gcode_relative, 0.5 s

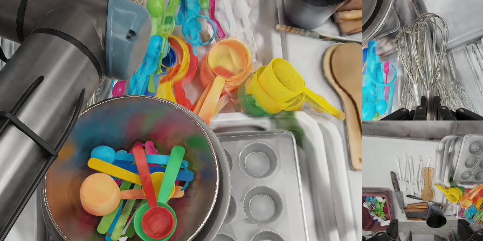R 374 -360 423, 49 0 -87, -2 100 -1, 88. L 676 129 153, 2 -1 -100, 40 92 0, 14. Camera 278 -19 864, 32 -1 -95, -6 -100 -1

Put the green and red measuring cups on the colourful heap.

T2 G91 G1 X-0.1 Y-0.2 Z0.7 A0.3 B0.4 C0.0 S27.9
